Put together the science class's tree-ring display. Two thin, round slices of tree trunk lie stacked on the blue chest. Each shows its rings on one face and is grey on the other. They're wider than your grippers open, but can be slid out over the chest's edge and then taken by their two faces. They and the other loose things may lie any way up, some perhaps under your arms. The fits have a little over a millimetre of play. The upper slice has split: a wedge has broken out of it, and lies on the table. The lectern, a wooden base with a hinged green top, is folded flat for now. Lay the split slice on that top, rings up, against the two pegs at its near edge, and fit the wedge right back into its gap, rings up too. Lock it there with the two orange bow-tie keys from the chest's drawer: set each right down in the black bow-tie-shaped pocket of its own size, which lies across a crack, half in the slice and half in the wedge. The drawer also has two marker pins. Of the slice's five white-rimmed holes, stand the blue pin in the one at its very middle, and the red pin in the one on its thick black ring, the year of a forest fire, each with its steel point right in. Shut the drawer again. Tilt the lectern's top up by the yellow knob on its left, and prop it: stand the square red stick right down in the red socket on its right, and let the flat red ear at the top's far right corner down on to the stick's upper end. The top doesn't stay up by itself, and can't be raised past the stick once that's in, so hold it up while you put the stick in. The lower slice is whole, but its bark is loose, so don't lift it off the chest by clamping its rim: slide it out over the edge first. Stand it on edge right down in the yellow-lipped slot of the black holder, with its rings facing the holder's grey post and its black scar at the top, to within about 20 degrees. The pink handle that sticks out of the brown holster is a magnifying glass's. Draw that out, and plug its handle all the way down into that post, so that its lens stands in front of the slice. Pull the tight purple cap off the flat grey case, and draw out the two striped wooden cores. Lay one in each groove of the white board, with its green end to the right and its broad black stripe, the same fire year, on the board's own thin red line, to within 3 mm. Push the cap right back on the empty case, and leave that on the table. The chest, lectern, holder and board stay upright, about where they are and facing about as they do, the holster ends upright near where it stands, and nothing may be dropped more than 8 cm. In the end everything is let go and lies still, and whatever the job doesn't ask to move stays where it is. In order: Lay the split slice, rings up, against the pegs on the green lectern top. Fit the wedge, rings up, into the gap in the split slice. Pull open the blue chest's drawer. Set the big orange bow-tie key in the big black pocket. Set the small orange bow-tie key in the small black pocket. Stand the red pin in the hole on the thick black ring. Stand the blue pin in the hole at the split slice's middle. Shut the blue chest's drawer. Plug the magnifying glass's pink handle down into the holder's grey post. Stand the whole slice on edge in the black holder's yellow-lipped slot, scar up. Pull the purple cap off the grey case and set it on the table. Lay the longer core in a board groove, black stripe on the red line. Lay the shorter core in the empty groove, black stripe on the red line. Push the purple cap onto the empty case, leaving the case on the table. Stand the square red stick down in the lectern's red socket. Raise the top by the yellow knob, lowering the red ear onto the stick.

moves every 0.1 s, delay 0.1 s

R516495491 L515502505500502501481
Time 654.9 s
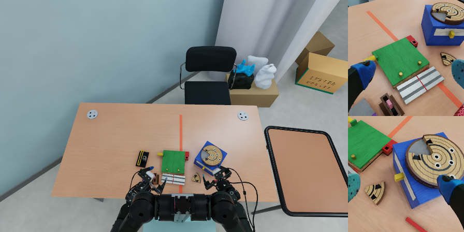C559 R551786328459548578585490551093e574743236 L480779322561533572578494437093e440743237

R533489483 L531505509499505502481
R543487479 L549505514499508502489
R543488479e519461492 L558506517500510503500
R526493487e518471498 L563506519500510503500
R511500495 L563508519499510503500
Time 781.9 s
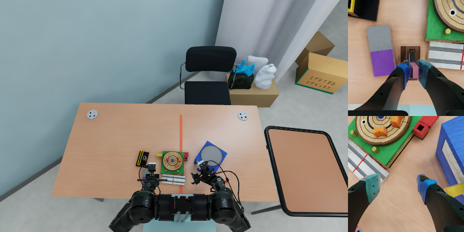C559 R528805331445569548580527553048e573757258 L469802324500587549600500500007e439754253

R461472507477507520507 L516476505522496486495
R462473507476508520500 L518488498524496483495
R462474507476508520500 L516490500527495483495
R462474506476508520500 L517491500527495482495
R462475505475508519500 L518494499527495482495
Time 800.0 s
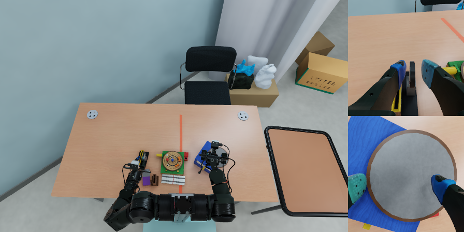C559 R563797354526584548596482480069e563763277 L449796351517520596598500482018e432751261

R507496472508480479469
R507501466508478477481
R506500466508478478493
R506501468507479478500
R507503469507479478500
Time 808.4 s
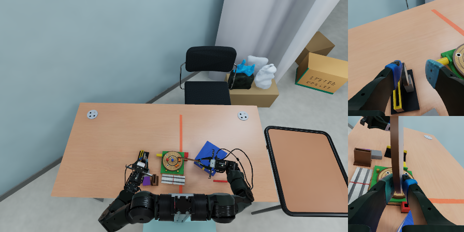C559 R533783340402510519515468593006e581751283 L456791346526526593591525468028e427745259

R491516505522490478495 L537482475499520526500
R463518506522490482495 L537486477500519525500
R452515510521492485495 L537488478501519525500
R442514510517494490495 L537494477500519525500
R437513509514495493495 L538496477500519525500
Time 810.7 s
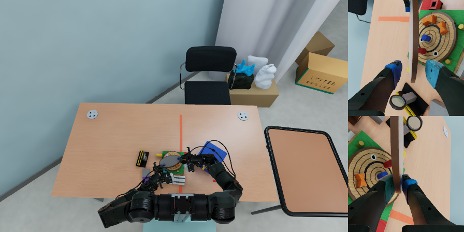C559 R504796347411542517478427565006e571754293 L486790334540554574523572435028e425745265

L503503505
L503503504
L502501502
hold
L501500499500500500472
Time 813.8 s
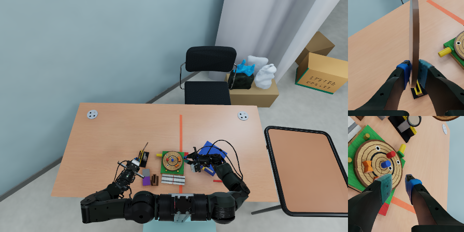C559 R513792346412543518477427565014e578751290 L446780343528537588588527461006e415719267

L488541512498480477496e526568475
L497542507498486483496
L498535505500494493496
L498519503
L498506502
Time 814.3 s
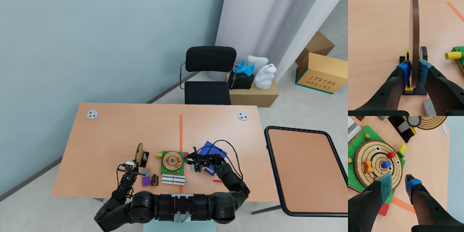C559 R513792346412543518477427565014e578751290 L441797346517534593598499483006e424742260

hold
L500498501
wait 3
L500501501
L500502501
L501504501
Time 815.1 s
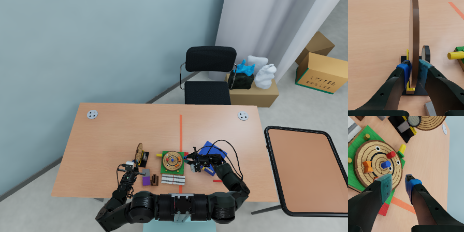C559 R513792346412543518477427565014e578751290 L441798347516533593599500483006e425744260

L500507500
L501505500
L500502500
hold
hold
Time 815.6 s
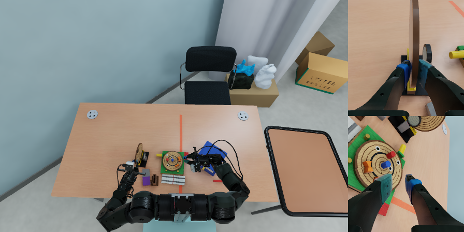C559 R513792346412543518477427565014e578751290 L441799347516533593598500483006e426745261

L501505499
L501508500
L500509499
L499508500
L500508500
L500508500
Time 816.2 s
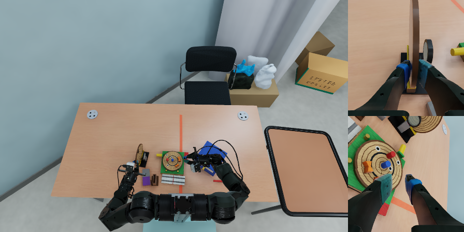C559 R513792346412543518477427565014e578751290 L441803347516533593598500483006e427747261

L500505500
L500503500
hold
hold
hold
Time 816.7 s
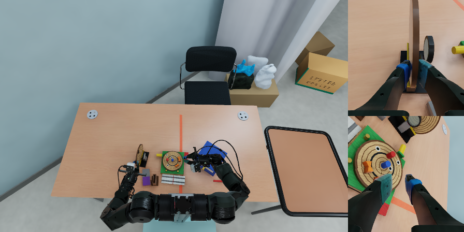C559 R513792346412543518477427565014e578751290 L441804347516533593599500483006e428748262

hold
hold
L500500499500500500514
L500500499500500500512
L500501499499500500508
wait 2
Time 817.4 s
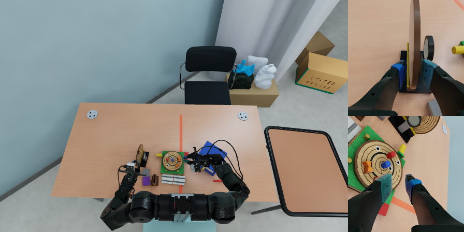C559 R513792346412543518477427565014e578751290 L441804347516533593599500483016e428748262

hold
L496494486
L492488471
L496495469499511509540
L504503476498523516540
L505505485499526519531
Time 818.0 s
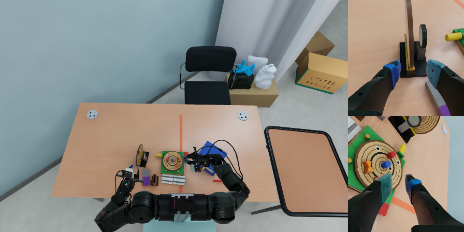C559 R513792346412543518477427565014e578751290 L440802337524535591596507472040e424741258

L503506489499526520512
L504505492500526519500
L503506491500526519500
L504507490499526519500
L505506490499527519500
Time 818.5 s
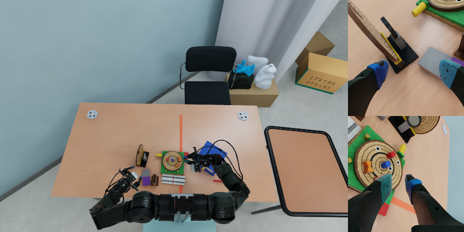C559 R513792346412543518477427565014e578751290 L444806331550549572564535431061e420736264

L505505492499527519500
L504506492499526519500
L505505495500526519500
L506505497500526519500
L507504503500527519500
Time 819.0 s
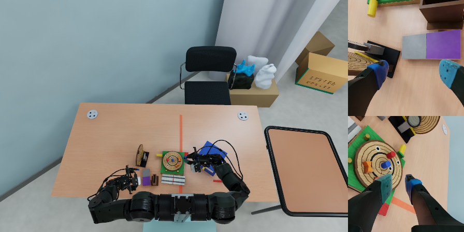C559 R513792346412543518477427565014e578751290 L446811325557570543508547412061e418732269

L508504506500527518500
L508503511500526518500
L510504511500527517500
L510503512501527517500
L509504512500526518500
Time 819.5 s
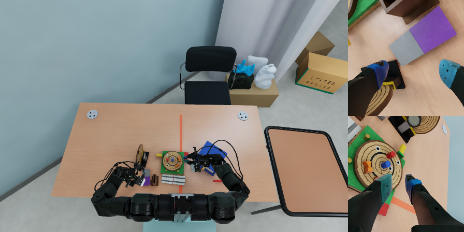C559 R513792346412543518477427565014e578751290 L448814327542589516450538422061e420735277

L510504511500527518500
L510503512500527518500
L508504511499526518500
L507504512500526518500
L506511509500520514500
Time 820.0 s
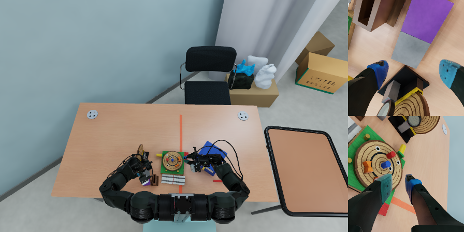C559 R513792346412543518477427565014e578751290 L451817332513599501410512458061e424739289

L504518507500514509500
L500513503499507505500e508501513
L499505501e502497507
L498499503
L499499501
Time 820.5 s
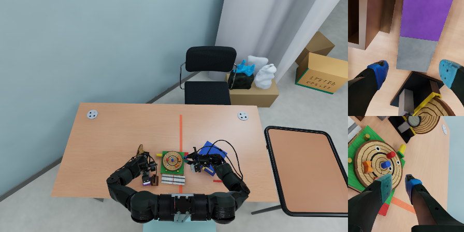C559 R513792346412543518477427565014e578751290 L453822334501600499404501474061e429741296

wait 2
L499505500
L499510499
L499511497
L501510496
L500509496
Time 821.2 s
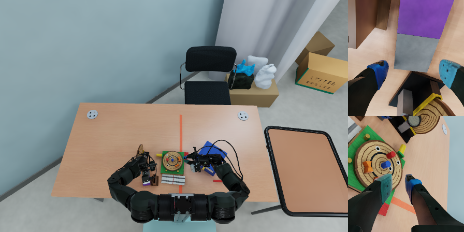C559 R513792346412543518477427565014e578751290 L452824335500600501404500474061e430742296

L501507497
L501507498
L502508498
L501507498
L501504498
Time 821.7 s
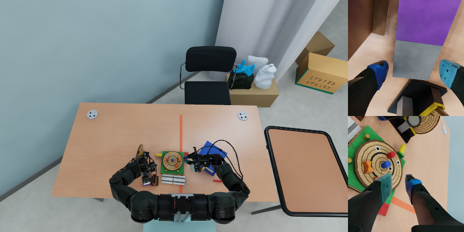C559 R513792346412543518477427565014e578751290 L452827335500600501404500474061e431743296

L501502499
L501501499500500500460
L501501498500500500460
L501501498500500500460
L500501498500500500460
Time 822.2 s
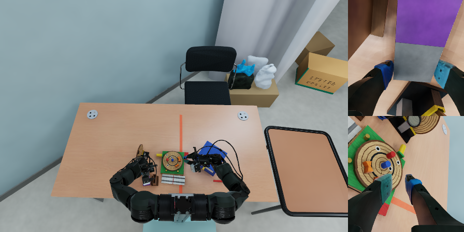C559 R513792346412543518477427565014e578751290 L452828335500600501404500474048e432744296

L500501498500500500460
hold
hold
hold
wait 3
R495497485501504510540 L500485501
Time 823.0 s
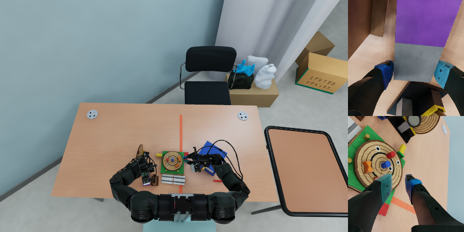C559 R513792346412543518477427565014e578752288 L452828335500600501404500474048e431743296

R489493470503508519540 L500469503500499499490
R484493450503511526534 L497452503501495489490
R481489442504512531515 L495441503502491481490
R481490438503513533505 L505441499501488476490
R481490440503514533500 L523446495500487472490
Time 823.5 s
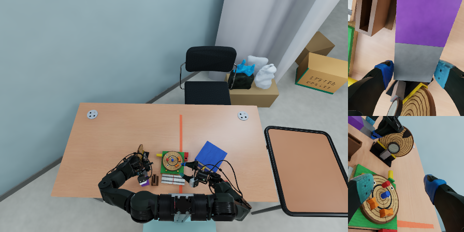C559 R506786327406502535520422559060e577756271 L451811331518598498408516463048e422734290

R478492456501511525500 L540451494500487469490
R476494472500507517500 L544456492499487471490
R486495490501504509500 L553466495500488474490
R495500497 L561475495500490476490
R501503500 L555485494500493481490
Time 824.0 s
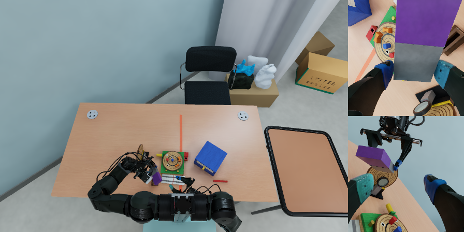C559 R496781311417469546554433551061e566761258 L472790328563578507439554442048e417727281

R501502500 L546489495501495485490
R501502500e497500495 L524493499501498492490
Re497500495 L510494501501500496490
L502495504
L501496504
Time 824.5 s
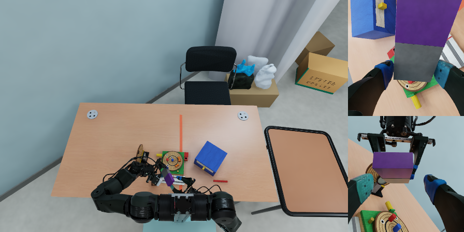C559 R497781311417469547554433551061e566761257 L487788325574566510453563438048e419732281

L501496504
L501496504
L501497503
L500498501
hold
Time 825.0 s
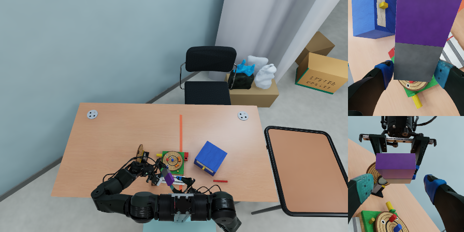C559 R497781311417469547554433551061e565761257 L487787325575566511453563438047e419732281

hold
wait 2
R491497504499499499500
R483494508499499498500
R484491508
R489492507
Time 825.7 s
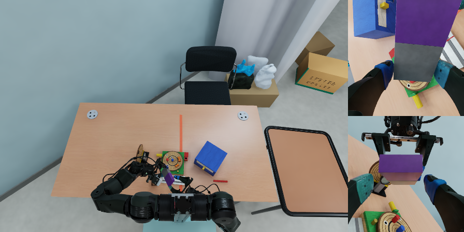C559 R494781312416472547552433553061e564761257 L487787325575565511453564439047e419732281

R495496504
R498497502
R499498501500499500460
R499498500500499500460
R499497501501500500460
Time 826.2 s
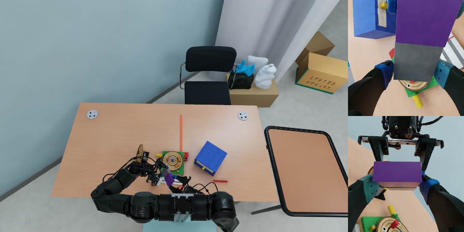C559 R492781314416472547552433553046e563762258 L487787325575566511453564439047e419732281

R499497500501500501460
R500498500500500501460
R500499500500500500460
R501499497 L498502506
R503499495 L494503513501501501490
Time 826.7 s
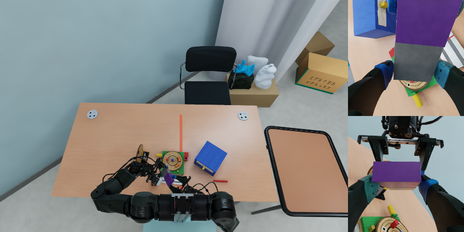C559 R492780314416473547552433553046e563762258 L487787326575565511453564439047e419732281

R503500495 L491507518
R502500495 L488511521
R502501497 L490510517500499501490
R502502499 L495505510
R501502499 L495505508
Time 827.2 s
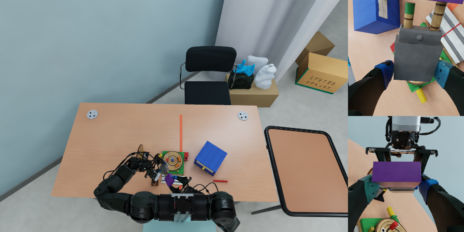C559 R492779313416471546552433553046e564761257 L484789332575565511453564440047e420734284

R501502500 L495505508
R501502500 L495505509
R501502500 L495504508
L496504508
L495504508
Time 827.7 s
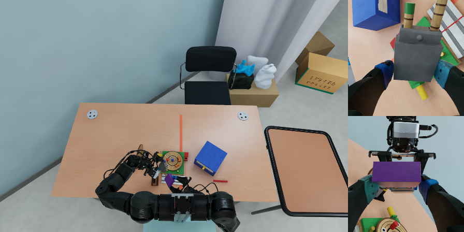C559 R492779312416471546552433553046e564761257 L483791336575565511453564440047e422735286

L496504507e501498507
L497503505e500497506
L498502503
L498502502
L498502501
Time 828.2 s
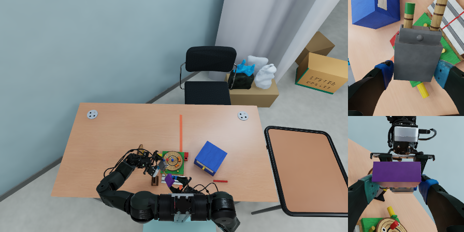C559 R492779312416471546552433553045e565761257 L482791337575565510453564440047e422735288

L498501501
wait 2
R508506501503499491490
R515512501505499482490
R523516503508499474490
R526518503510498470490
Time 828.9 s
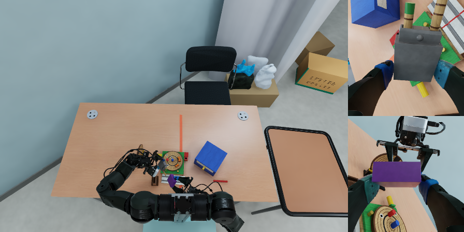C559 R496784312412485545538422549045e570759257 L482792338575565511453564440047e422735288

R529519504510498468490
R528518504510498469490
R527517503510497469490
R527518504510498469490
R528518504510498469490
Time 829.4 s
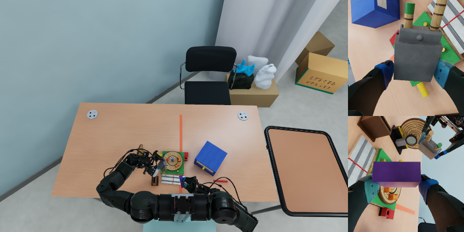C559 R511796314415530542484407534045e583750258 L482792338575565511453564440047e422735288

R528518503510498469490
R527518503510498469490
R526519502510498469490
R527518503510498469490e510491514
R527518503510498469490e514489531
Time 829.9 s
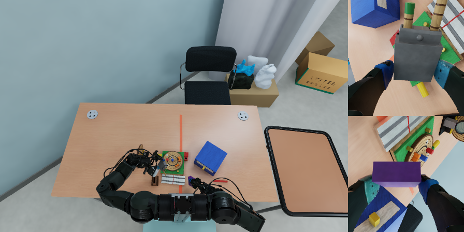C559 R526807316442565549433428516045e588744260 L482792338575565511453564440047e422735288

R527518505510496468490
R526519504510496468490
R526520504510497468490
R528521505510497467490
R517523503507497476490
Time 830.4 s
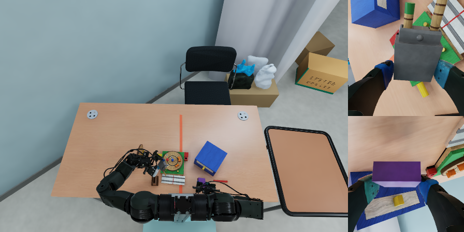C559 R542817317483578561403476504045e591743273 L482792338575565511453564440047e422735288

R511528501504498485490
R506523500502499493490
R502515501501499497490
R499507502
R498503501
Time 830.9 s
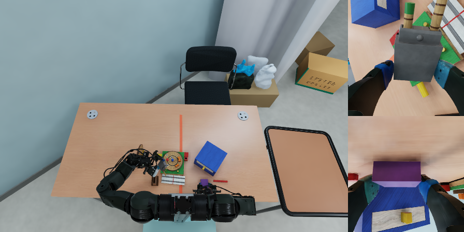C559 R546826317497576565400495501045e586749277 L482792338575565511453564440047e422735288

R498502500
R498502500
R498502500
R498502500
R499502499
R499502499
R499502499
R499502499
R499502499
R499502499
R499502499
R499502499
R498502499
R499502499499500500514 L505501505493493499490
R499502499499500500512 L510501510486486499490
R499487496498501501509 L517502510481482498490
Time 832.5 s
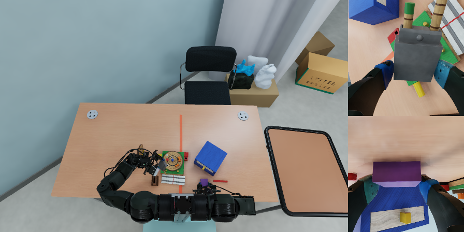C559 R546827318496576565400495500051e586749277 L482793338574566511457559432047e423736289

R501469495499502502500 L519502509478479497490
R497470497491508509465 L521503502476479496490
R493480500482514516465 L521504495475479496490e504497511
R490482506481516519478 L518506489475479498490
R492482509482516518495 L520503487477479497490
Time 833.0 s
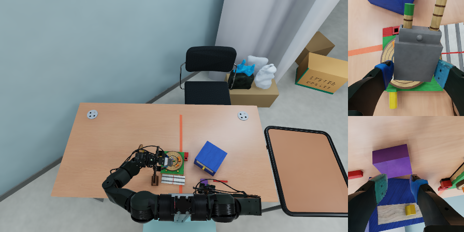C559 R544819314492587548403482517024e591743277 L491794341572568512494524403047e426740292

R492484508481516518500 L522502486477479497490
R493485508481517518500 L522504484476479497490e504504502
R494485509482517518500e504494501 L522502482477479496490e503504500
R495486508482517518500 L520504477476479498490
R497487508483518518500 L522502471476479497490
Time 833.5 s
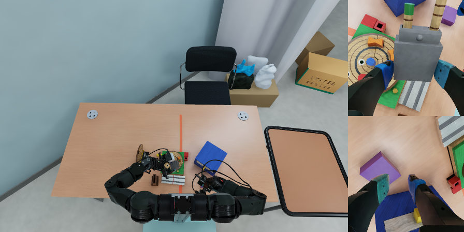C559 R539812315470594517424465555021e593739278 L500796334570570512535481408047e428742292

R497488508484518518500 L522503463476479496490
R497489506484519518500 L519502465479482496490
R498489504484520518500 L516501469483485497490
R497489504484519519500e503493503 L510499483491492498490
R496491502483519519500e503494504 L506497493497498498490e503507492
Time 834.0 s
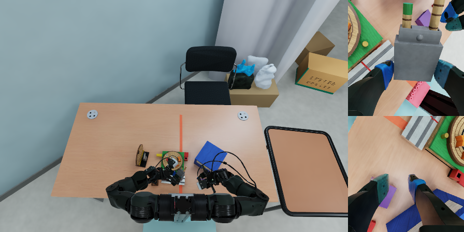C559 R534806317440580504462467587021e594737278 L508798320569572509560451437047e429746287

R497491504484519518500 L503498499e503506494
R496490503485520518500 L503497501
R496490502485521518500 L502498498
R495491501486522518500 L502498499
R495491502487523518500
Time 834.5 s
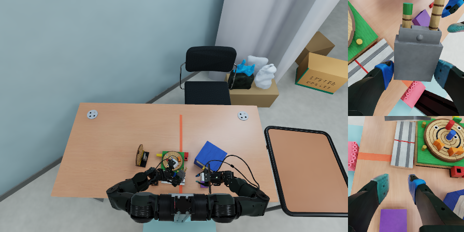C559 R530799319417555512506488599021e594737276 L509798319570571510560449438047e430748285

R494490500486523518500e502498493
R494490500486523518500e501498493
R494491498487522517500
R492489498487522517500 Le503505495
R492488498487523517500 Le503505495
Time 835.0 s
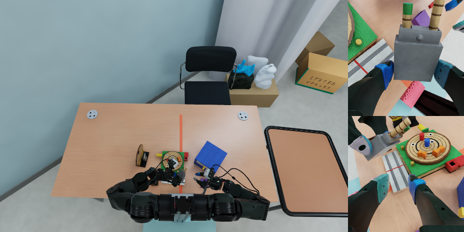C559 R528794321415533540548520586021e594737272 L509798319570571510560449438047e430748285

R491487499487525516500
R489487498487525516500
R488486498487525515500
R488486499487526514500
R488485499487526515500
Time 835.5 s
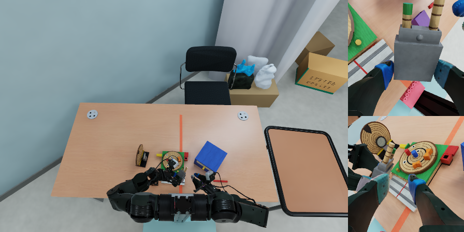C559 R525789322435526571572551547021e592740265 L509798319570571510560449438047e430749284

R488484500487526515500
R487489507491520511500
R485492514494513509500e476523486
R492496511497507505500e484514490
R498496504500503503500
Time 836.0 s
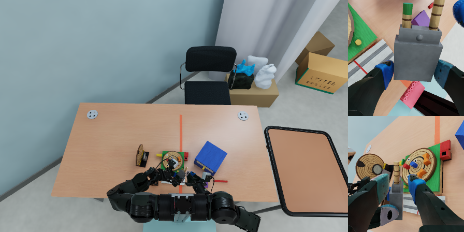C559 R520785326458530586571569510021e585748258 L509798319570571510560449438047e430749284

hold
hold
R499498501
R499498500
hold
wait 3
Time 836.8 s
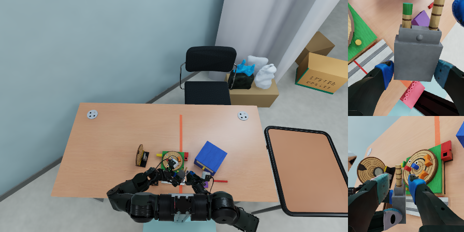C559 R520785326459530586570570509021e583749257 L509798319570571510560449438047e430749284

R496503506498498499500
R492507512497496499500
R493504514
R496504511
R498503506
R500502503e496503496
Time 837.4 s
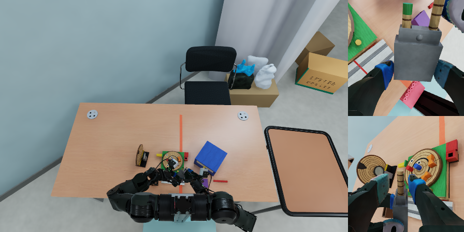C559 R516786330456531584570570511021e582751259 L509798319570571510560449438047e430749284

R500502501499500499478e497502495
R501502500500500499478
R500501500500500500491
R500501500500500500494
R500501500500500500494
